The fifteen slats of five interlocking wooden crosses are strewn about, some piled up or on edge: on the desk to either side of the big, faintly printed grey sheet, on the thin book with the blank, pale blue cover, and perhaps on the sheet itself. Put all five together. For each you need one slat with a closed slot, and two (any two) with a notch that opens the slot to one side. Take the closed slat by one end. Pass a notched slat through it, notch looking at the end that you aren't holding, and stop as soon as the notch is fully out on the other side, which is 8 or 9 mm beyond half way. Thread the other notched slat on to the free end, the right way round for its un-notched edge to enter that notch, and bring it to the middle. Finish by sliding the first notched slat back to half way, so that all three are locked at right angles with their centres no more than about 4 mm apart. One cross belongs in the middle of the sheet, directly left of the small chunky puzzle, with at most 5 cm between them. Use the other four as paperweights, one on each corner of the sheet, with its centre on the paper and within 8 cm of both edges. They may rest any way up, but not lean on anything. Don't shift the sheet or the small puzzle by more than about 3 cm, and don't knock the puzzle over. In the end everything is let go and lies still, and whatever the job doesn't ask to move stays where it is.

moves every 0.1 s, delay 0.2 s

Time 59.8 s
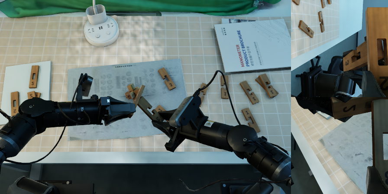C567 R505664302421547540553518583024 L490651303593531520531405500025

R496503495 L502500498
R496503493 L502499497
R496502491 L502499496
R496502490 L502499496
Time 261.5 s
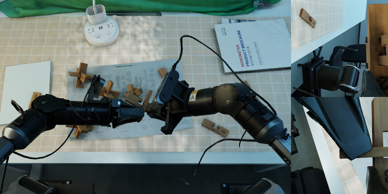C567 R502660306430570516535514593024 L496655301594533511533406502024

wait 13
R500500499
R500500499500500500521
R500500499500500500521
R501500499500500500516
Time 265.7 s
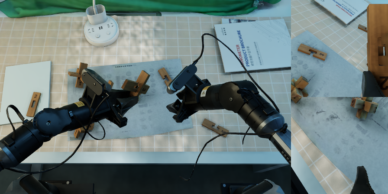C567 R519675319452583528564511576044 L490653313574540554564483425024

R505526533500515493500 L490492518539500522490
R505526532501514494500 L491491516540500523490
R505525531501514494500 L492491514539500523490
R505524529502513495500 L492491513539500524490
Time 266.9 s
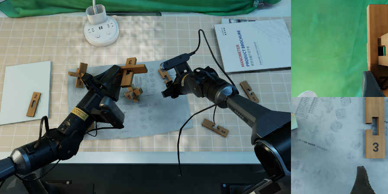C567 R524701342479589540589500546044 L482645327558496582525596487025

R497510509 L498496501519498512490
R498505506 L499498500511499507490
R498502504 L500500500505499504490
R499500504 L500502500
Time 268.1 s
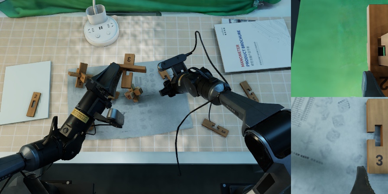C567 R523705345479589541589499546044 L481643328557484581509599513025

hold
R498506504
R497511507
R498512508
R498511506
R499509506
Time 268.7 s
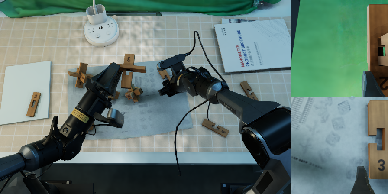C567 R522707347479589541589499546044 L481644328557484581509599513025

R499508505
R499507505
R500504504
R500504504
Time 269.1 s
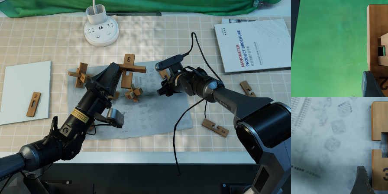C567 R521710348479589541589499546044 L481644328557484581509599513025

R501505504
R501504503
R501503502
R502501502
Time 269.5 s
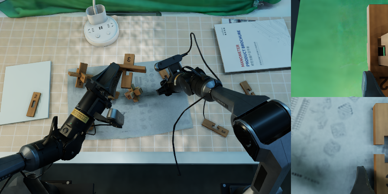C567 R521712349479589541589500546044 L481644328557484581509599513025

R502501502
R502501501
R502501501
R502500501
R502501500
R502501500
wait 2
R501500500499500500460
R501500499499500500460
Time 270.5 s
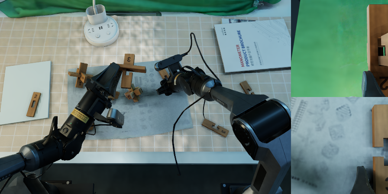C567 R521712350479589541589500546044 L481644328557484581509599513025

R500500499499500500472
R500500499499501500477
R500500499499501500477
R500500499499501500477
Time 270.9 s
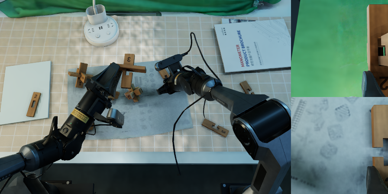C567 R521712350479589541588499547024 L481644328557484581509599513025

hold
hold
hold
hold
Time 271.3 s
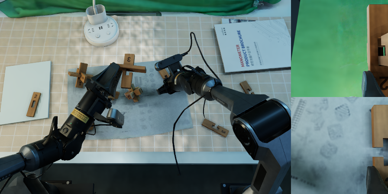C567 R521712350479589541588499547024 L481644328557484581509599513025

R499491500
R499482499500501501490
R499469496498506505490
R498456494497511510490
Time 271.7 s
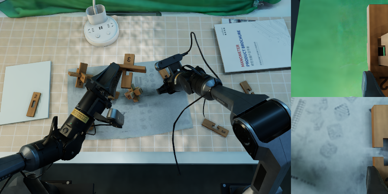C567 R522712349480590539589499546024 L481644328557484581509599513025

R495454491494518516490
R495458488491523520490
R494463484488527524490
R494465482486529526490
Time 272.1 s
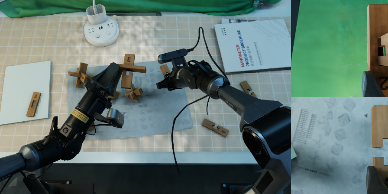C567 R520700346475589537594514530024 L481644328557484581509599513025

R494465480485530527490
R494466479484530528490
R495465478483529528490
R495464479482528528490
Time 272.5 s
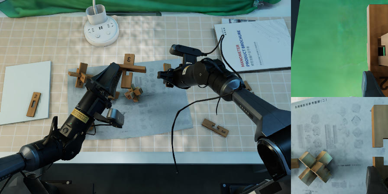C567 R518690341463586534592540498025 L481644328557484581509599513025

R495463479482527529490
R495462478482527529490
R495462478481526529490
R495462479480525530490
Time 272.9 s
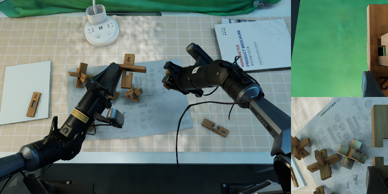C567 R515678333446577533564563456025 L481644328557484581509599513025

R495462480480524530490
R496462480480524530490
R497462481479523531490
R498462481479522532490
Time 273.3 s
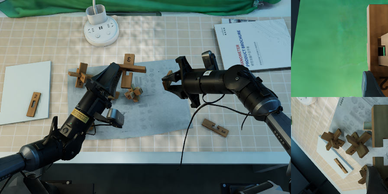C567 R513667328433566534530566431025 L481644328557484581509599513025

R498462481479521532490
R499461481478520533490
R498463484480517531490
R498465487481515530490
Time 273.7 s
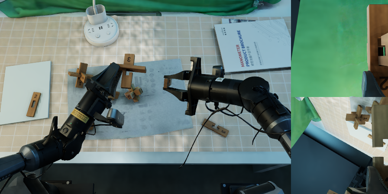C567 R511653322422547541484548414025 L481644328557484581509599513025

R491470493485511524490
R485474499488509519490
R481482504493506512490
R479485506496504507490
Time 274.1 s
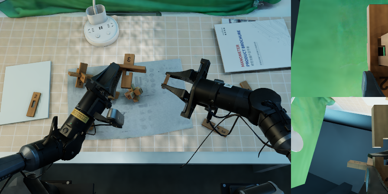C567 R509644319417533545462526411025 L481644328557484581509599513025

R485491506498502504490
R492496504
R497499502
R499499501
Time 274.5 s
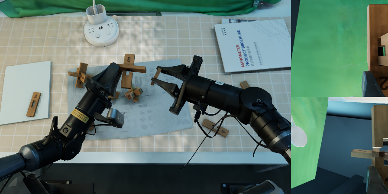C567 R504640321417529547457518412025 L481644328557484581509599513025

hold
hold
hold
R497498500501501501490
R494497500
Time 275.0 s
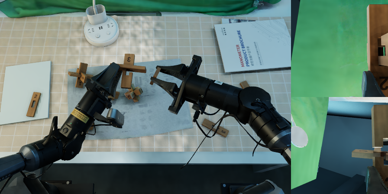C567 R503640321417529547456518412025 L481644328557484581509599513025

R493497500502500501490
R493497501
R493497502
R493497503
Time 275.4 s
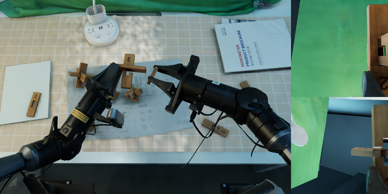C567 R501639321416527548455517412025 L481644328557484581509599513025

R494498503
R495499503
R495499502
R495499502
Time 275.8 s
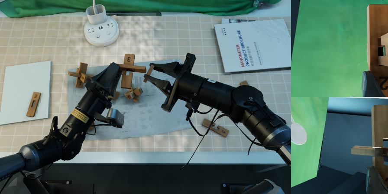C567 R499638322416527548455517412025 L481644328557484581509599513025

R496498503
R497498504
R499497504
R500496503
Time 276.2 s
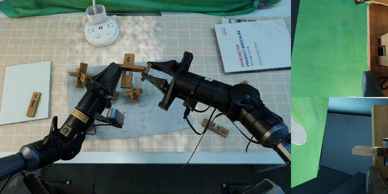C567 R498638324417527548455517412025 L481644328556484581509599513025

R500494502 L502500499
R500493501 L502501499
R501491500 L502501499
R501490500 L503502499
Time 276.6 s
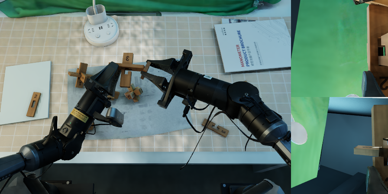C567 R497637324417527548455518412025 L480643328556483581510599513025

R501490499 L503502499
R501490499 L502502499
R501490499 L502502499
R501490499 L502502499
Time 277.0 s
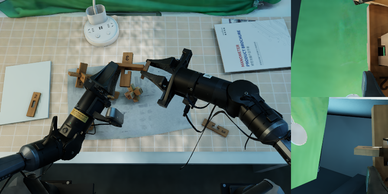C567 R497637324417528548456517412025 L480643328556483581510599513025

R501491499 L502502499
R501491499502500502490 L502502499
R501491499502500502490 L502502499
R501491499 L502502499
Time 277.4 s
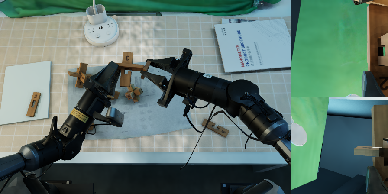C567 R498637324417529548456517412025 L480643328556483581510599513025

R501492499 L502502500
R501492499 L501502499
R501493499 L501502499
R500494499 L501502499
R500496499 L500502500
R500496499 L500503500
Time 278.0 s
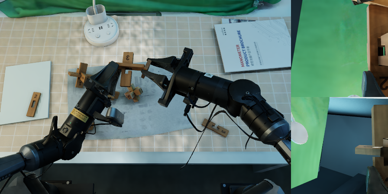C567 R498636324417528548455517412025 L481642328556483581511598514025

R500497499 L500503500
R499497499 L500503500
R499498499 L500503500
R500498499 L500503500
L500503500
R500497499 L500503500
R500496499 L500503500
R500496499 L500503500
R500497499 L500504500
R500497500500496499490 L500504500
R499497501499492498490 L500505501
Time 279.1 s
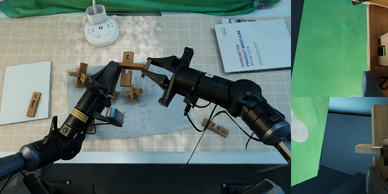C567 R498635324417527548455518412025 L481642328556482581511598515024

R497497500497488496490 L500506501
R496500501495486494490 L500508501
R495503502493486492490 L500510501497500502490
R494505502493487491490 L500510501497500502490
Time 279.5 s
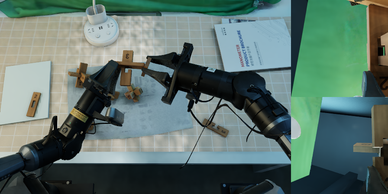C567 R498633324413530539466519408025 L480640328556479581513598516024

R494506502493488491490 L501510501497500502490
R494509502493489491490 L501510501497500502490
R493511502493491491490 L501510501497500502490
R493512502493493490490 L500510501497500502490
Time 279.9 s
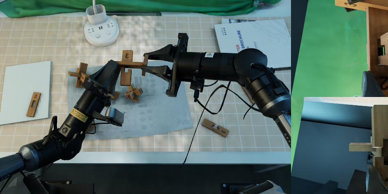C567 R497632324411538526480518404025 L480640328556479581513598516024

R493513501493495491490 L500509501497500502490
R492514501493497491490 L500508501
R492514501495499493490 L499506501
R493513502496501496490 L498504501
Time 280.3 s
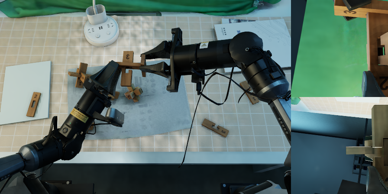C567 R496633324414549515491516402024 L481641327556481580512598515024

R492512502496501498490 L498502501
R491511503496501499490 L498500501
R489511504497502499490 L498499502
R488511505497502499490 L498499502
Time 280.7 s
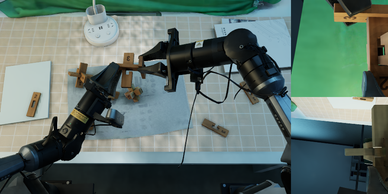C567 R495635324416552514493515401024 L481642327557483580511598514024

R490510504497502499490 L498498502
R490509504497502499490 L498498502
R489509505498502499490 L498497502
R490509504498502499490 L498497501
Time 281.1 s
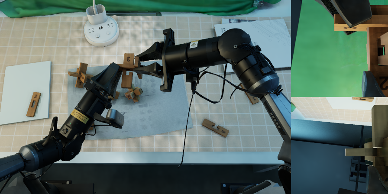C567 R492636324416552514493514401024 L481643327557483580510599513024

R490509504498502500490 L499497501
R490508504497502500490 L499497501
R489508504497502499490 L499497501
R488508504497502499490 L499497501
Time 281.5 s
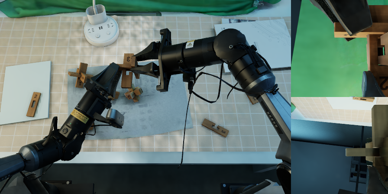C567 R490636325416553514493515401024 L481643327557484581510599513024

R488508505 L499498501
R487508504 L499498501
R488508504 L499498501
R488508504499503500490 L499498501
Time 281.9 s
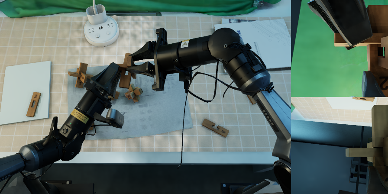C567 R488636325416553513493514401024 L481643327557483581510599513024

R489508504499503500490 L499498501
R490508504499503500490 L499498501
R492508504498503500490
R494508504498502499490
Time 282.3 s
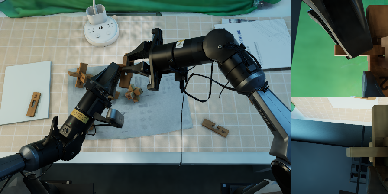C567 R486636325416553514492515401024 L481643328557483581510599514024

R494508503498502499490
R495508503498502500490
R495508503
R495508503
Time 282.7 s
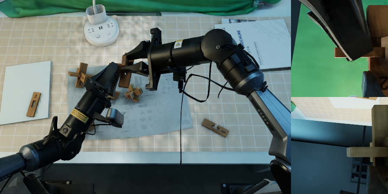C567 R485636326416553515492515401024 L481643328556483581510599514024

R496508502
R497507502 L502499499
R498507501 L503499499
R498505500 L503498498
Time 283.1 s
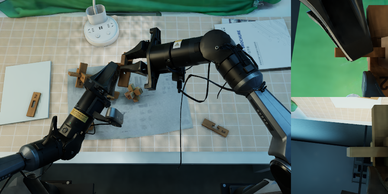C567 R485637326416553516490515402024 L480643328556484582510599513024

R498504500 L503498498
R498504499 L503497498
R498504499 L503497497
R498503499499500499540 L503497497
R498503499499499499540 L503497497
R500504499499499499540 L502496498
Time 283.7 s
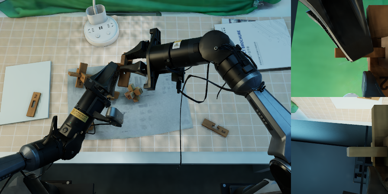C567 R484637326416552516490514402032 L480645328556485582509599512024

R505507503499500498540 L497489501504499497490
R506508503499500497533 L495488501504498497490
R505507502499500497518 L495489502504498497490
R505506502500500498505 L496491502503499497490
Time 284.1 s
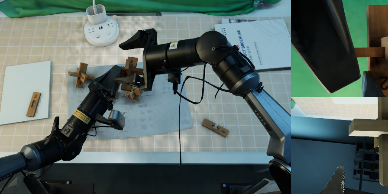C567 R482636326415551515490514401088 L482646327558488580507599510024

R504505501 L496493502
R502503501 L498496501
L499497500
R502501497503501498500 L499498500
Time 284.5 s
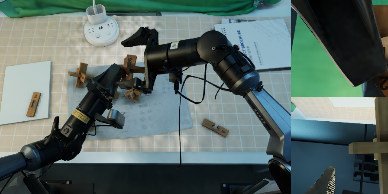C567 R483638326416552515490513401099 L481644327558484580509599513024

R503501495507502497500
R503501493509503496500
R501496493509503498500
R500495493512501499500
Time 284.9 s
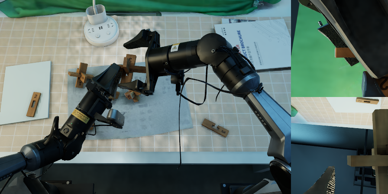C567 R485640326419555518489517402099 L481644328558484580509599513024

R499497493514500499500
R499497495513500500500
R499496496514499500500
R499496498515499500500
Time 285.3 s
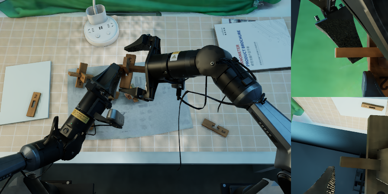C567 R485642324420555525489527404099 L481644327558484580510599513024

R499494500512499500500
R499493503509500501500
R499491506506500502500
R500491507504500502500
